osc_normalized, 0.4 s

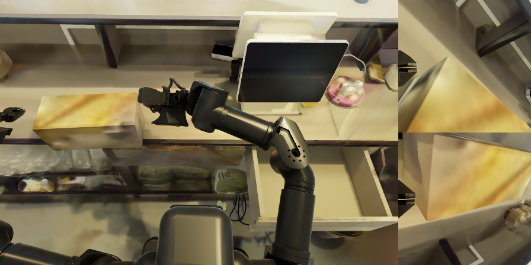R 574 164 192, 42 70 -58, 86 -10 50, 0. L 536 617 183, 71 -42 -57, -67 -64 -36, 0. Camera -2 2 958, 51 -3 -86, -1 -100 2

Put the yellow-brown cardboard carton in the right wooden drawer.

[-0.010, 0.090, -0.230, 0.000, 0.000, 0.000, 1.00, 0.003, -0.092, -0.155, 0.000, 0.000, 0.000, 1.00]
